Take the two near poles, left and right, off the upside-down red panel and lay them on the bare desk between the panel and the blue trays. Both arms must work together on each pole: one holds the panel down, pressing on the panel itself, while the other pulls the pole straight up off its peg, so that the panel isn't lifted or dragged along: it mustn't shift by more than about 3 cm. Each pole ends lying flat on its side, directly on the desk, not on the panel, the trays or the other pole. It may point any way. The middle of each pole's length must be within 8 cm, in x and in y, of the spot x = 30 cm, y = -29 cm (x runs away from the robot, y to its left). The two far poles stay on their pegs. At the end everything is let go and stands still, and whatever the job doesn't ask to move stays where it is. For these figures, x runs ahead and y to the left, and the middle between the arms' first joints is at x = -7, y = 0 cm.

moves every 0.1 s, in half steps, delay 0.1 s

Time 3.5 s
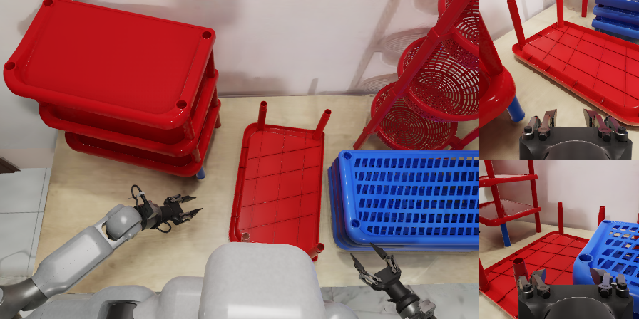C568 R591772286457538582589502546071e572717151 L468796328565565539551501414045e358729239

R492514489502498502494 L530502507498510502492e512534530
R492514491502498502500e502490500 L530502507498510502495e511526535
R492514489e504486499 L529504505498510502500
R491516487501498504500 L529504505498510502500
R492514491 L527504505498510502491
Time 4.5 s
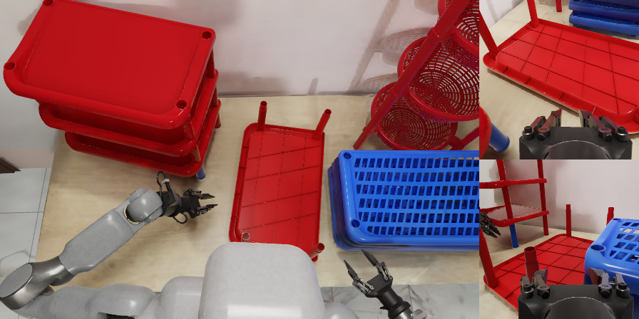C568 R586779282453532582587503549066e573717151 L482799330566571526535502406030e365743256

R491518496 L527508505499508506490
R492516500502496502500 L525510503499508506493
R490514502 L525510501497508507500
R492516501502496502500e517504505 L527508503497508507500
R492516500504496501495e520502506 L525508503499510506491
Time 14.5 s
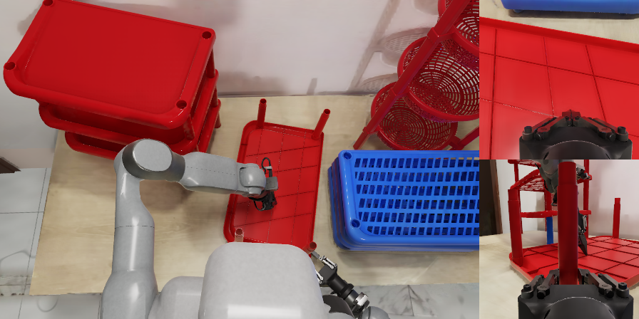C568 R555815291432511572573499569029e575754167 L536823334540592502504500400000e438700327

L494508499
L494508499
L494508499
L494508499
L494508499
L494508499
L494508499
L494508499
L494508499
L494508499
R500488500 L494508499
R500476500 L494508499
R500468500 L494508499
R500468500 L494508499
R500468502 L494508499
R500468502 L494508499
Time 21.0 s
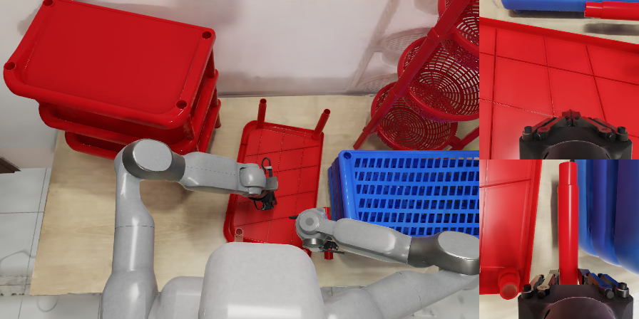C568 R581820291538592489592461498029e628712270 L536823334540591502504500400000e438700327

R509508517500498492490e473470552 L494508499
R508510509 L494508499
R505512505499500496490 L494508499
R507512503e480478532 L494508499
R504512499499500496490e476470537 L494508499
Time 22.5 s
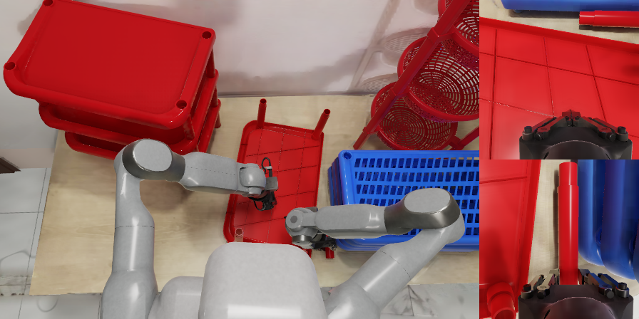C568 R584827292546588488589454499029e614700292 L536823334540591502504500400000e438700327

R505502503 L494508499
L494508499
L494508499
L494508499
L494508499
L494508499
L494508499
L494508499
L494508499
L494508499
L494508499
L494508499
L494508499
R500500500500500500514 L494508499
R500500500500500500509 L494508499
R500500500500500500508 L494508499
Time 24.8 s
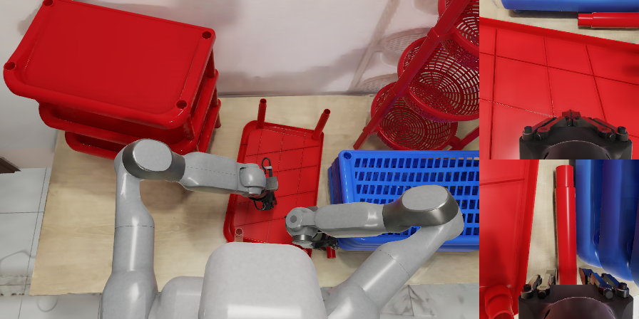C568 R584826293546588489589454498037e613698293 L536823334540591502504500400000e438700327

R482474503501500506500 L494508499
R484474503e494468501 L494508499
R481476506504502511500e507466484 L494508499
R478478510509502517500 L494508499
R479478506510504519500 L494508499
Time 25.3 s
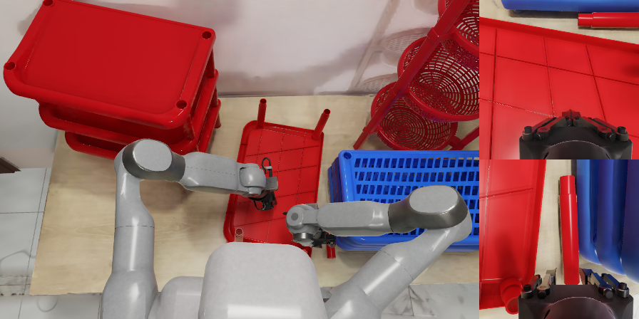C568 R579820295538592492592462496037e617693287 L536823334540591502504500400000e438700327

R476482504509504525500 L494508499
R473486507512506530500 L494508499
R474486505514510532500 L494508499
R474486503513508534500 L494508499
R474486505513508534500 L494508499
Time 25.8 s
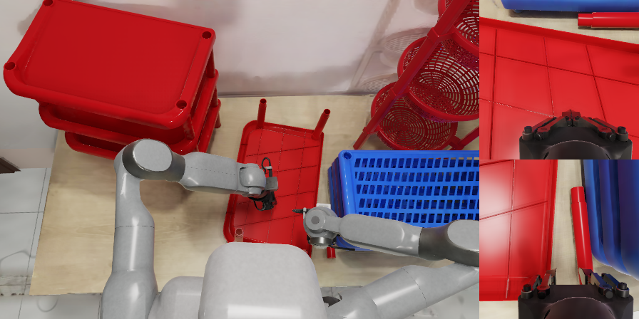C568 R572817297513599501599487490037e629695263 L536823334540591502504500400000e438700327

R473486507515510534500 L494508499
R471486506515510534500 L494508499
R471486506513510534500 L494508499
R469486508513510534500 L494508499
R471486510515508534500 L494508499
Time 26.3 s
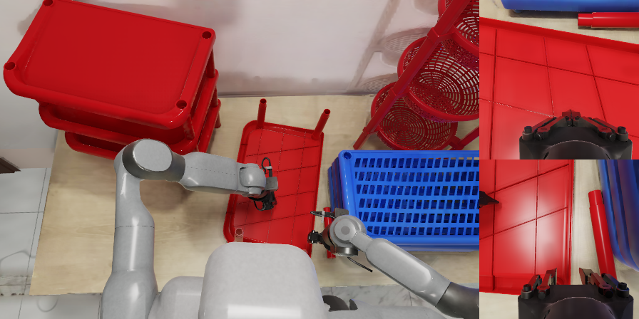C568 R565814299484598512597517486037e635709229 L536823334540591502504500400000e438700327

R471490506515502528500 L494508499
R472494501514496522500e479524423 L494508499
R469496496514490520500e486492448 L494508499
R473504489513486514505 L494508499
R476508482512484510505 L494508499
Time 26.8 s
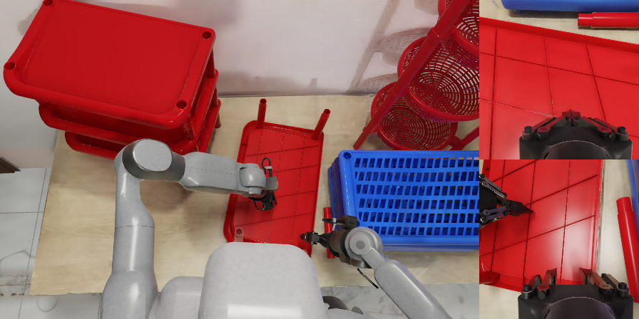C568 R557812301464590524593538497039e631718208 L536823334540591502504500400000e438700327

R472506483512482508507e497476482 L494508499
R472506483512480508505 L494508499
R472508483512480508500 L494508499
R475508484512482510500e502470500 L494508499
R473508487514482510500e509462513 L494508499
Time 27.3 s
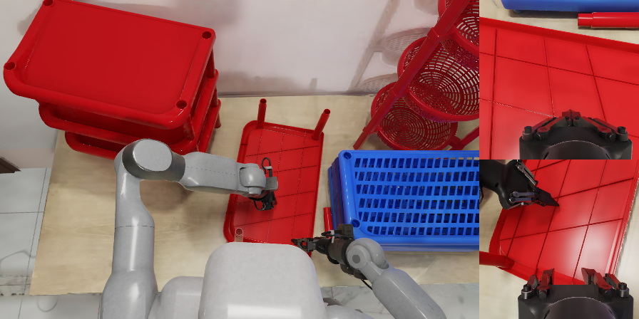C568 R549812300452582530588545518045e630715204 L536823334540591502504500400000e438700327

R476512482511480506500 L494508499
R472510481511480506507 L494508499
R471508487514480508507 L494508499
R471508485512482508505e509480527 L494508499
R473510487514484508500e509480525 L494508499
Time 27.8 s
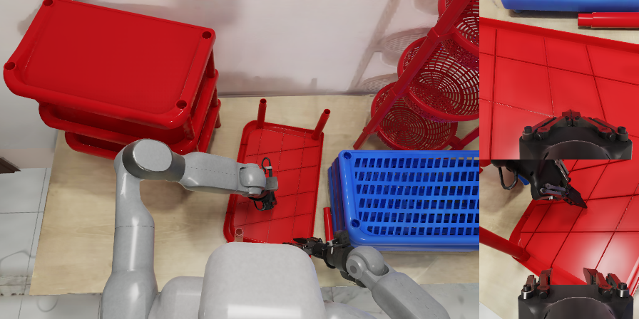C568 R542813298441574532580546539052e631710207 L536823334540591502504500400000e438700327

R471510485517486505500 L494508499
R473510485517488505500 L494508499
R468506484518490507500 L494508499
R469508488520494506500 L494508499
R468508484518496507500 L494508499
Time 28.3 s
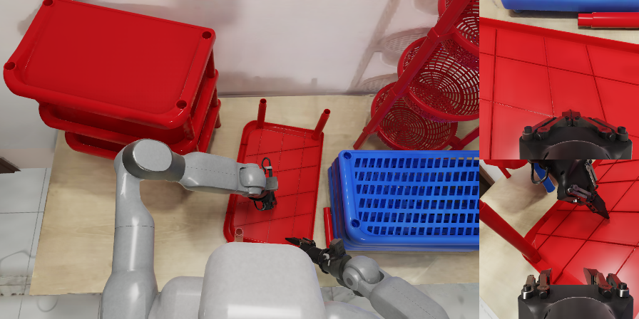C568 R534813298434563541573540555052e633708212 L536823334540591502504500400000e438700327

R470510483517496505500 L494508499
R469508488519496504500 L494508499
R469510486519494504500 L494508499
R469510486521494504500 L494508499
R467510486521494504500 L494508499
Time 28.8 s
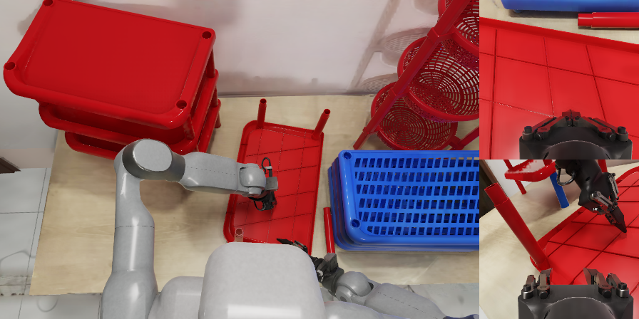C568 R528812297431550552571531564052e635708227 L536823334540591502504500400000e438700327

R464510480519490504500 L494508499
R459514475517488503500e486530639 L494508499
R461516475517490503500e481546593 L494508499
R463512478515492505500 L494508499
R474510482509496504500 L494508499
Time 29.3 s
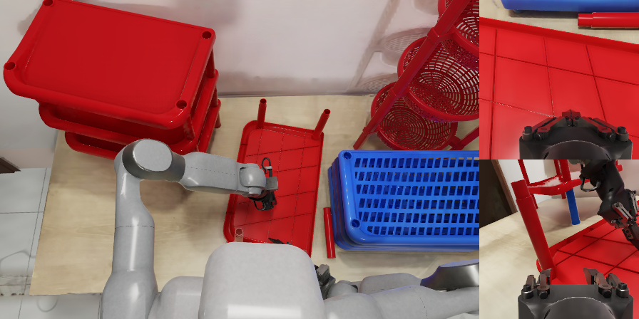C568 R521813296427536558566520572052e633714254 L536823334540591502504500400000e438700327

R477508488509496502500 L494508499
R478504492513496504500e493540505 L494508499
R476504492513496504500e492542500 L494508499
R482508493511500504500 L494508499
R482504493511498504500 L494508499
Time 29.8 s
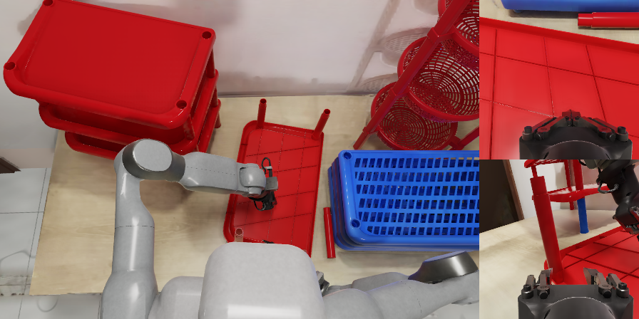C568 R516813295425527560564513575052e631722259 L536823334540591502504500400000e438700327

R486506492506498501500 L494508499
R487504496504498501500e498520490 L494508499
R487502496507498503500e498522488 L494508499
R491502498509500502500 L494508499
R489504496507500503500 L494508499
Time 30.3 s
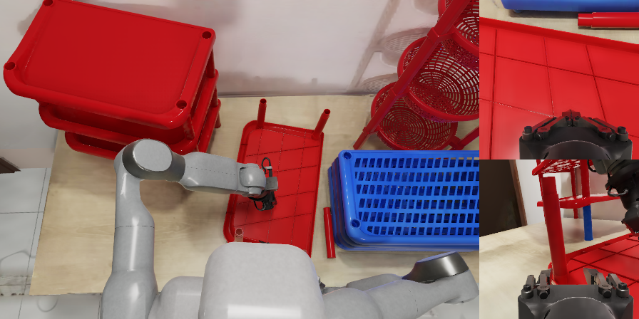C568 R513813294423522560563508577052e629728259 L536823334540591502504500400000e438700327

R485502497507498503500 L494508499
R487502496507498503500 L494508499
R487502498507500503500e496522491 L494508499
R487502498506500501500e495522487 L494508499
R489504498506500501500 L494508499
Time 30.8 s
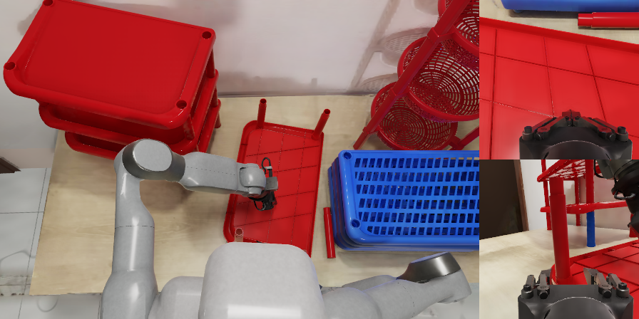C568 R511813294422516561562504578052e628733259 L536823334540591502504500400000e438700327

R489502498507500503500 L494508499
R487502496507498503500 L494508499
R487502496507498503500 L494508499
R490502500506500501500 L494508499
R492502500e498512490 L494508499
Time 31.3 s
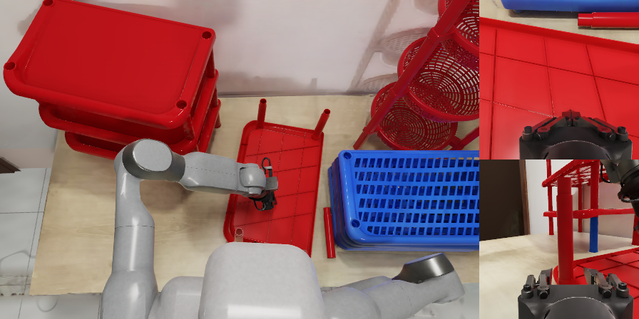C568 R509813293421511561561499579052e627737259 L536823334540591502504500400000e438700327

R496500499e500506490 L494508499
L494508499
L494508499
L494508499
L494508499
L494508499
L494508499
L494508499
L494508499
L494508499
L494508499
L494508499
R491502508 L494508499
R481504516 L494508499
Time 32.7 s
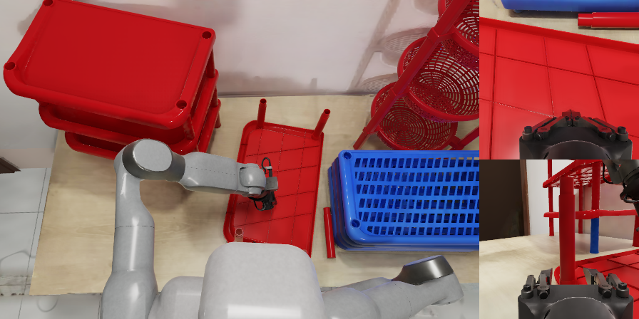C568 R508814294422512561562499579052e626738259 L536823334540591502504500400000e438700327

R473500517 L494508499
R471498520 L494508499
R473500519 L494508499
R473500519 L494508499
R473500519e492516501 L494508499
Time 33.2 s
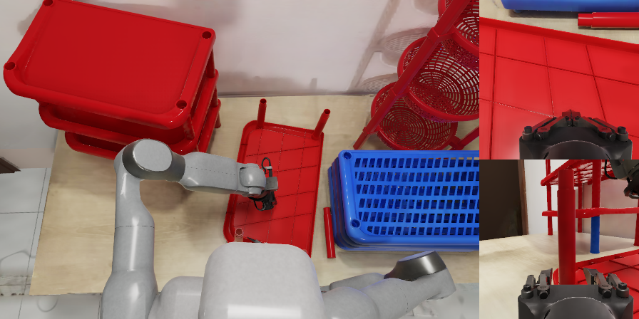C568 R502815298422512561562500579052e624741262 L536823334540591502504500400000e438700327

R474500521e494516499 L494508499
R477502519 L494508499
R482502512 L494508499
R489500504500498502460 L494508499
R494500501500498502460 L494508499
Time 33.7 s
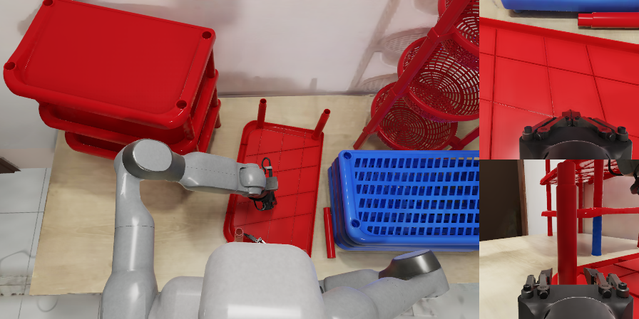C568 R498815302422511561562500579042e622744263 L536823334540591502504500400000e438700327

R496498501500500500460 L494508499
R498498500500500500471 L494508499
R498498502500500500471 L494508499
R498498502502498500471 L494508499
R498486500 L494508499
